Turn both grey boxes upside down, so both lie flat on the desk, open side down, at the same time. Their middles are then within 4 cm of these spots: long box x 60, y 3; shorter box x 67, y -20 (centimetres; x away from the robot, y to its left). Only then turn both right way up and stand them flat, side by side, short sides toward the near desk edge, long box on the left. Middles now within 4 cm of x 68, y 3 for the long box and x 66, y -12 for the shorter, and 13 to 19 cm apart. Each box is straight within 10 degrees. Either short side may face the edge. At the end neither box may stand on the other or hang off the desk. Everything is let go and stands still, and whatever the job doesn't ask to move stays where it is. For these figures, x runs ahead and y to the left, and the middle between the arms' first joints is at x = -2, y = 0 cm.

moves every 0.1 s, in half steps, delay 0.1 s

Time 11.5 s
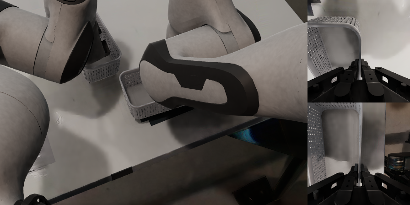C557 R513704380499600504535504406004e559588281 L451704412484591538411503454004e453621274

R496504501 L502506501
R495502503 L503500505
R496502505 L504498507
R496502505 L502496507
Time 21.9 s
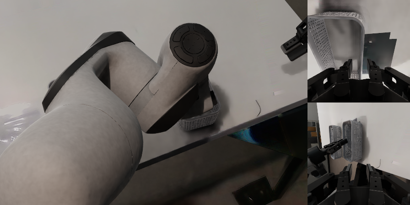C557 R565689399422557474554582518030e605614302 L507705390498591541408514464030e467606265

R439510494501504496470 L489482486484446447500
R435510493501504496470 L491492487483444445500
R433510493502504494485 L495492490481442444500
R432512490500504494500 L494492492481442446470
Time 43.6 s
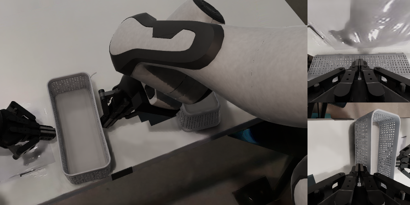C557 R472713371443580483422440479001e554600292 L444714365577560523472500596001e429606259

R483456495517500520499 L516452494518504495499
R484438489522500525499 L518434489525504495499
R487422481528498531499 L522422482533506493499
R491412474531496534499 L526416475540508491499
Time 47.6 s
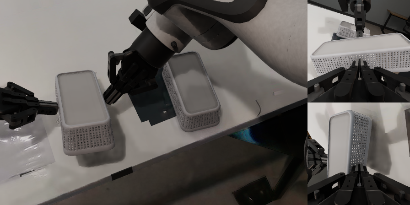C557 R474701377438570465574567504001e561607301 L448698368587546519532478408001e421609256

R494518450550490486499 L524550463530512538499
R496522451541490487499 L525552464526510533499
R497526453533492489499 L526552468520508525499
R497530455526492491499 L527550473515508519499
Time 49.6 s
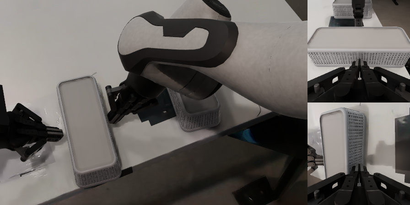C557 R476712373445582483578558523001e558600295 L447713363577559524531500405001e424605255

R530494490 L477500487
R530494490 L477500487
R528494492 L478500489
R521490492 L486500492
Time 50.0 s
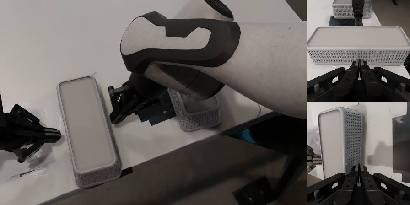C557 R479713373445582483578558524001e559599294 L445713362577558524530500405001e423605254

R511490491 L495500496
R502490492
R497494495 L504502499
R494500498 L504502501
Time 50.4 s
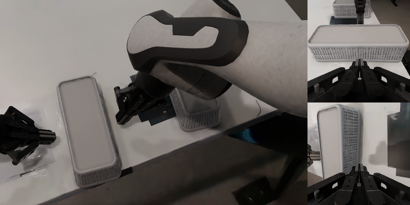C557 R480711372445582483578557525001e560598293 L444713361578558525530500405001e423605254

R496504501 L504502501
R495504503 L504502501
R495504503
R495504503
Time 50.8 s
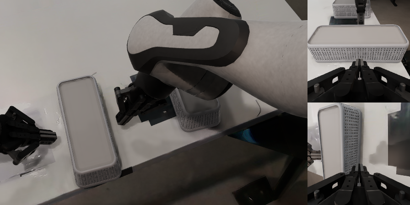C557 R480711372445582483578557525001e560598293 L445713361578558524530500405001e423605254

R495504503
R495504503
R495504503
R495504503
R486506504 L506504508499502502499
R479508506500502500499 L510506516
R479510508 L513508519
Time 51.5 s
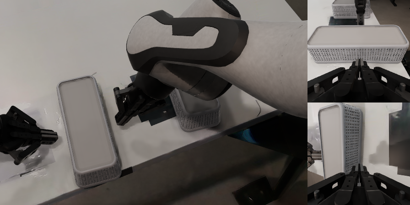C557 R479711371445582482578558525001e560598293 L446713362578558524529500404001e423605254

R478508510 L513508519
R479506515 L512506516
R481504515 L509504511
R481504515500506500499 L507502511
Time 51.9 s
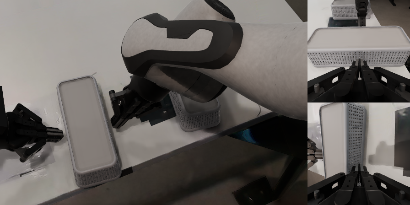C557 R477712370445582481577558525001e559598293 L448713363578558523528501404001e424606256

R483504516500506500499 L506500508
R483504516500506500499 L505500510
R483504516500506500499 L507500511
R481504513500506500499 L510500509
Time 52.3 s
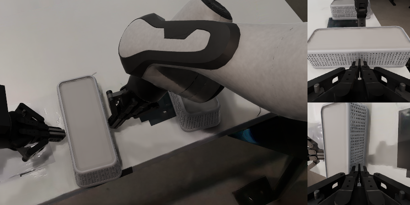C557 R476712370445581482578558525001e558598293 L449713364578558523528501404001e424606256

R480504513500506500499 L512500510
R478504512500506500499 L516500511
R478504510502506501499 L516500511
R478504510 L516500509
R476504510 L514500508
R477504508 L514500508
R477504506 L515500507
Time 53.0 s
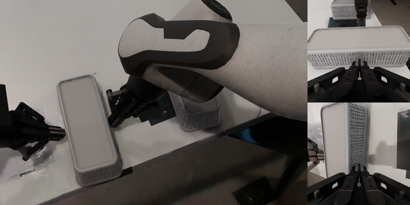C557 R476712371445582483578558524001e558599293 L448713364577559524529501404001e424606256

R479504506 L515500507
R480504502 L517500505
R483504501 L518500503
R483504501 L520500502
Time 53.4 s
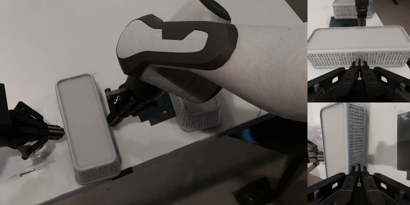C557 R475712372445582484578558524001e558599293 L448713365577559524530501405001e424606256

R484504499 L520500502
R484504499 L520500502
R484504499 L520500502
R484504499 L520500502
R484504499 L520500502
R484504499 L520500502
R484504499 L520500502
R484504499 L520500502
R484490499493500502499 L518488501495502496499
R485478502489500503499 L518474501490502493499
R485458502477500506499 L518456501483504487499
R485440500470500508499 L520438502479504479499
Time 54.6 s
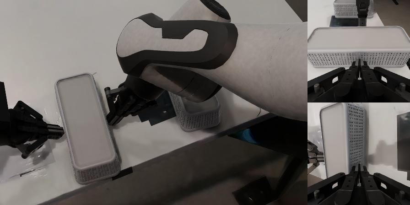C557 R475711372444581482578559521001e559599294 L448712365577559523531497405001e424606256

R487428500459500511499 L520426502473504473499
R485424500454500513499 L520424502468502467499
R485426502443504516499 L521428500461500463499
R482428503436506518499 L518432501456498460499
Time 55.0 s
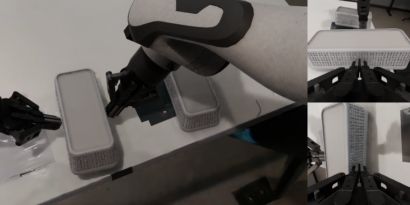C557 R476700372440572464576565504001e561603298 L448700365585551514530475408001e423608257

R480432502431510521499 L516438501452496457499
R480436504431514521499 L514442502451494454499
R480440504431516521499 L516444503451490454499
R480442504430518519499 L517442505451488454499
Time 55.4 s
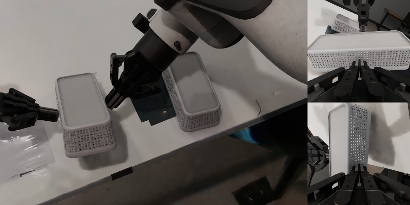C557 R475694372433554450570568479001e564610304 L448694364592540507528450418001e420612258

R482442505430520517499 L518440510453484455499
R484444506431522515499 L517436511453482455499
R484446506431524513499 L516436515453480455499
R484450506433524509499 L515436519452480457499
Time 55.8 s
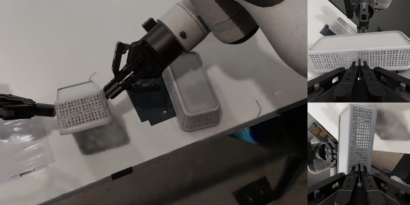C557 R474687374422531445561560448001e567617309 L448690364597525508524425438001e417617259

R484454504433524507499 L514438523452478457499
R484458504434524503499 L513440525452476458499
R485464500435526501499 L511444524451476460499
R487470494436526498499 L512448522451474462499
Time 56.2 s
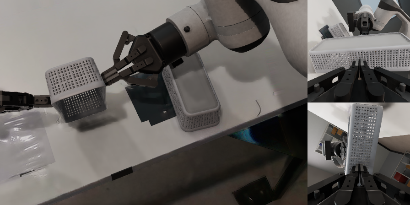C557 R473682378413512452549540422001e570620311 L448685368598512515516408463001e416618259

R487478488437528494499 L511456518450474466499
R488482484438528492499 L512462516449472468499
R490484478439530486499 L511468512448470472499
R492482477441530482499 L513470506447470476499
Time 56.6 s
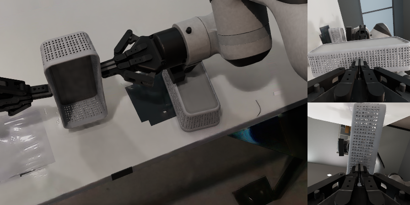C557 R471682382406499465535511407001e572619310 L447683372597502526504400492001e415617258

R495482475442530476499 L515474498446472480499
R497482470443528473499 L515476498444472483499
R496486463444528471499 L513480498444472485499
R498488460447528469499 L511486499443470487499
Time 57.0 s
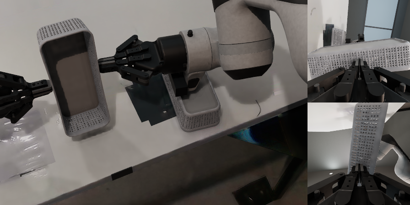C557 R471682386401501484516479404001e573612306 L447683373593502537494403522001e416612256

R497494455448526466499 L509494498445470490499
R497498455448524464499 L507500498442470491499
R496502457449522462499 L507506498441472495499
R495504461451522460499 L509510498441474495499
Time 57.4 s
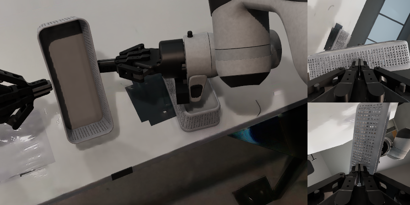C557 R471685386401515498494452413001e571604301 L446685374588510547484414549001e420606253

R493506462452520458499 L509512498440476497499
R492508464452520457499 L509516498440478497499
R492512464453516455499 L509520498440480499499
R492516464454512453499 L512526495441482501499
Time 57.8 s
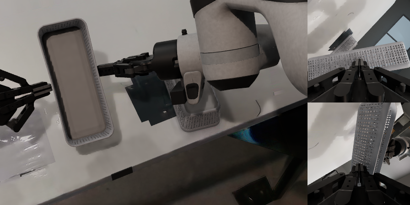C557 R471690387407535506470434431001e567599296 L445689376582524551475435571001e424603253

R493520467457508449499 L512530493439486502499
R492524470457506449499 L514530494439488502499
R489528476457504448499 L514530496439490502499
R487530480457504448499 L512528502441492503499
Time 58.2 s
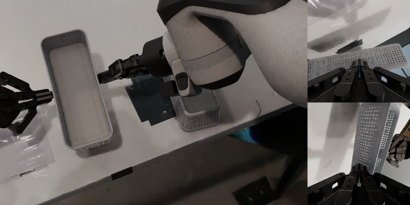C557 R471696385421561500445430454001e560598293 L445697375578544545469465588001e428602255

R486530485461500451499 L511524505445494502499
R484534489463498456499 L510524509449496502499
R484540491465496462499 L511530512458498500499
R488548492469494466499 L513536512463500497499
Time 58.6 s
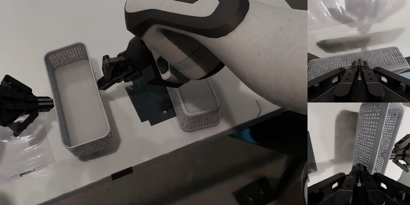C557 R471699385435575492430436467001e555600293 L444702374575556535466486593001e431603257

R490554491475494472499 L515538513473502494499
R490554491480492477499 L515538513479502494499
R491544489486492485499 L515528513487502494499
R491534487490492491499 L516516511493502494499
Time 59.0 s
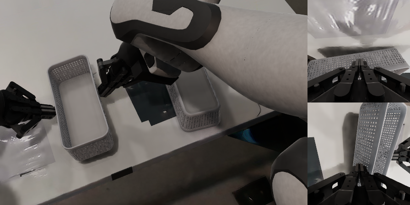C557 R470708386443581485424441473001e551606297 L444711375574560528465499594001e431608261

R492520485492492493499 L517504511497504495499
R494510484493494494499 L518494510499504496499
R496506484495494494499 L512494508
R499506483495492494499 L509498505
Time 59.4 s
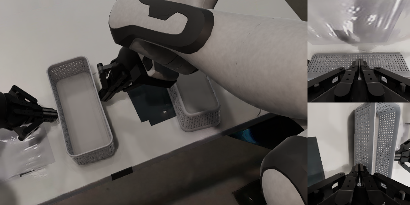C557 R470712387443581484424441474001e550609299 L444713375575560528466500594001e430611263

R510506486495492494499 L498500499
R521504492495492494499 L487500496
R533500495495492494499 L473496492
R542494500495492494499 L464492489
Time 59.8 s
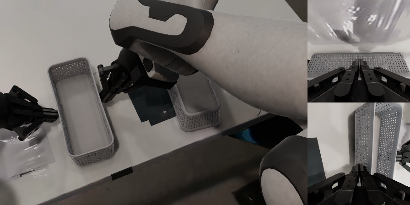C557 R470713386443581483424441474001e550609299 L444713375576560527466501594001e430611263

R548474506497494495499 L457474489
R555456512499494496499 L453456488
R555424512499496498499 L457422489
R553394505498496501499 L464392487499500504499
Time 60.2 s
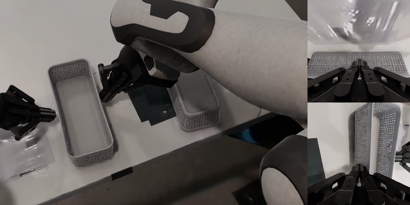C557 R471710387443580482424440474001e551608299 L442711375576559527467501594001e431610262

R589384508494498505499 L508378494497502510499
R626386511493500510499 L550376500496502513499
R668418517492502514499 L602408510495504515499
R695450519490504518499 L636446512495504517499
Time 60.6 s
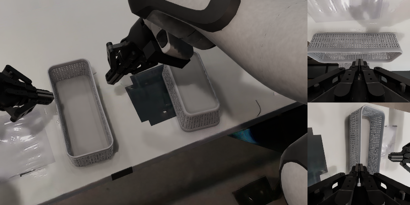C557 R480695390439577481427436475001e557604298 L448694378575562524468501595001e435605260

R707476514492502520499 L648480515496504520499
R706490510492502520499 L645500516496502520499
R697496505492502520499 L637506518497502518499
R686498506492502520499 L627506521495502517499
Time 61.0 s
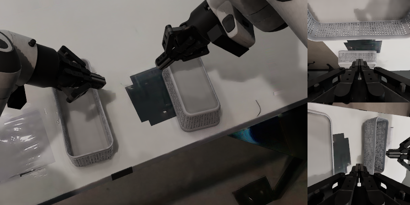C557 R508694396430569480434428480001e569603299 L477693383570568520472501596001e447602261

R661514505494500519499 L606518521495500515499
R638532506494500519499 L588530528497500516499
R607542505495498515499 L558540530498500512499
R584546506496498513499 L535546529499500510499
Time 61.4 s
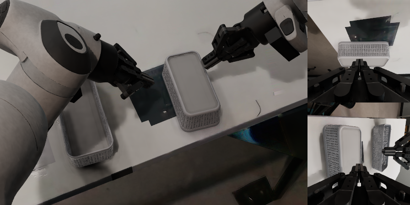C557 R529697397424562480440422484001e577605302 L499696384566573517474501596001e455604264

R555528504497496510499 L503534526500498506499
R537510501498496506499 L480518523501496504499
R526494497 L468502517
R524484497 L462492514
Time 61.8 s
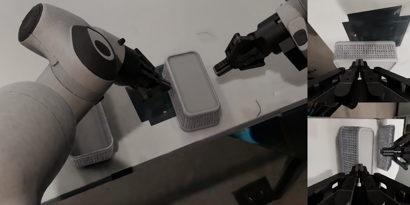C557 R532703398422559479442420485001e580610305 L503702386565574516474502597001e458608267

R525482495 L466490511
R525484493 L466490509
R525490493 L471492506
R523494492 L480494502
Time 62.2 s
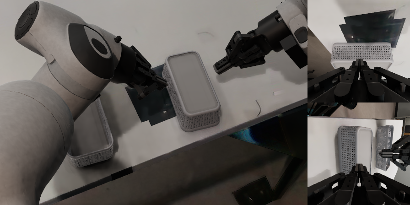C557 R534701398422559478443419484001e581610305 L500701388564575518473500596001e458608267

R517496493 L490496497
R508498494 L499498496
R502498494 L504498495
R497498495 L504498493
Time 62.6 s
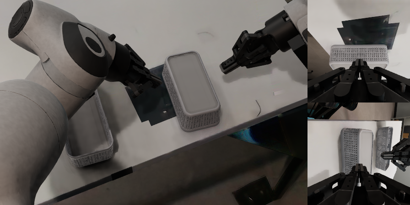C557 R536701398422558478444419484001e582610305 L498701388563575518472500596001e457608267

R497498495 L504498495
R497498495 L504498493
R497500495 L504498495
R497500495 L504498495
R497502495 L501498496
R497502495 L501500496
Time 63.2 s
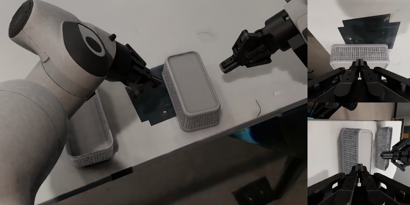C557 R535701398422558478444419484001e581610305 L499700388564575518473501596001e457608267

R499504496
R501504496
R502504499
R504502501
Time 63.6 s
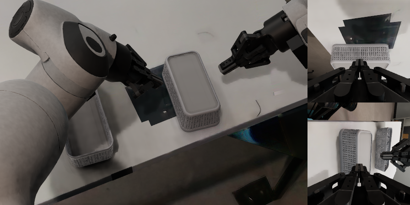C557 R535701397422558478444419484001e581609305 L499700388564575517473501596001e457608267

R503502503
R503502503
R503502503
R503502503
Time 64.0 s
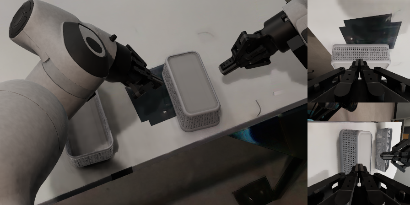C557 R535701397422559477444419484001e581609305 L499700387564575517473501596001e457608267

R501502502
hold
hold
hold
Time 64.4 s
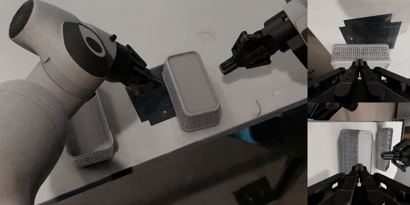C557 R535701398422559478443419484001e581609305 L499700387564575517473501596001e457608267

R498524499 L501524502
R496546499 L503546503502502501499
R492562498 L507562506
R488568498 L509570511
R485564502 L512564516
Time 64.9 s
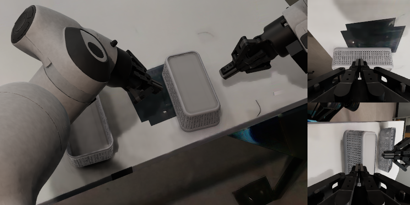C557 R536706396423560478442420485001e581610305 L499706386563576516473502596001e458609267

R478552504 L517552520
R475540507 L522536523506502495499
R477526508 L520522525506502495499
R479516508 L519512529506500495499
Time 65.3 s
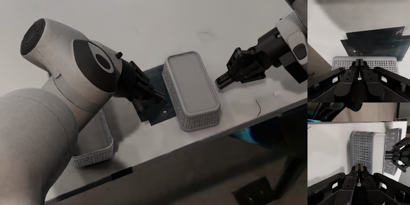C557 R533712395423560477442420485001e580612307 L501712385562577515473502596001e458611269

R479510508 L519508529506500495499
R481510507 L519506529506500495499
R481510507 L519508529506500495499
R482510505 L517508528506500495499
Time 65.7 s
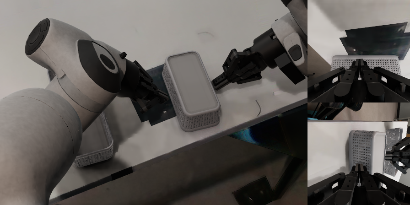C557 R532713395423560477442420484001e580612307 L503712386563576515474502597001e459612269

R482508505 L517510528506498495499
R482508505 L515510527504498495499
R482506505 L515510527504498495499
R482506505 L517510528504498495499
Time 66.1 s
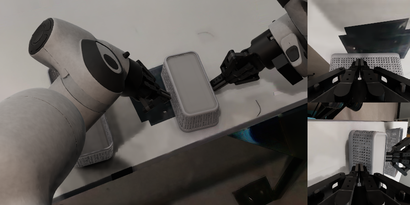C557 R531713395424560477442420484001e579612307 L504712386562577516474501597001e459612270

R482504505 L517508528504498495499
R484504506 L515508527504498495499
R484504506 L515508527504498495499
R484504506 L513508525504498495499
R484504506 L513508525504498495499
R484504506 L513508525504498495499
R484504506 L513508525504498495499
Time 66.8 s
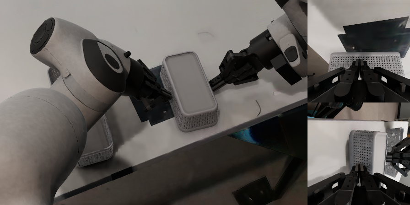C557 R530713395424561478442420484001e579612307 L504712387562576516474501597001e460613270

R484504504 L514508523
R485504500 L515508519
R484504497 L516508515
R485504495 L516506511
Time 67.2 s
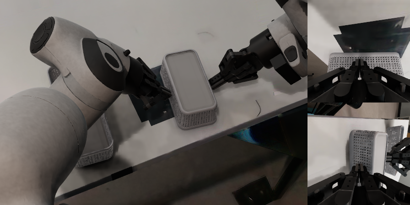C557 R530713396423560479442420484001e579612307 L504712389563576517474500597001e459614271

R485504493 L516506509
R485504493 L516506509
R485504493 L517506507
R485504493 L517506507
R485504493 L517506507
R485504493 L517504507
R485504493 L517504507
R485504493 L517504507
R485504493 L517506507
R485492493502498507499 L517490507506500495499
R485482493505498510499 L517476507511500493499
R486464492512498516499 L517454505519500491499
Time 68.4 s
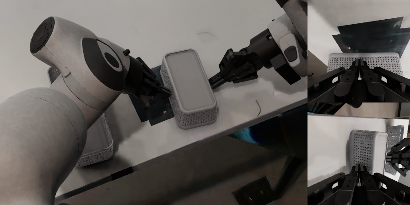C557 R530713397423560480442420483001e579612307 L504712389562576518474499596001e459614271

R487446488517498520499 L518436501529500488499
R487428481524496526499 L519420493538502486499
R485416473529494530499 L518410482544504486499
R482408470535492536499 L516408475553508484499
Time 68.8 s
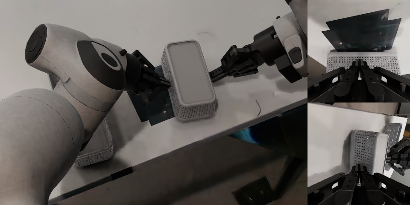C557 R531707399416554489452418470001e581609305 L503705393567567533473481594001e456610268

R479408466542490540499 L514410469558510486499
R475412465546488541499 L512418466562514487499
R473416465548484542499 L511426464562516489499
R473422465548482542499 L508434465564518490499
